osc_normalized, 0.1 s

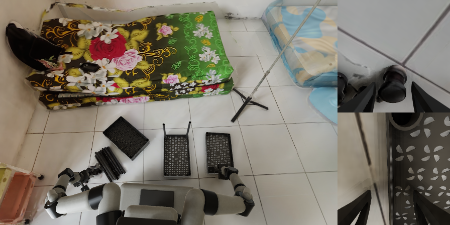R 314 -441 18, 0 0 -100, 100 0 0, 54. L 208 524 28, 0 0 -100, -64 76 0, 45. Camera 43 -50 1379, 49 1 -87, 6 -100 2

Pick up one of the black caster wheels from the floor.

[0.000, 0.000, 0.000, 0.000, 0.000, 0.000, -0.20, 0.000, 0.000, 0.000, 0.000, 0.000, 0.000, 0.04]
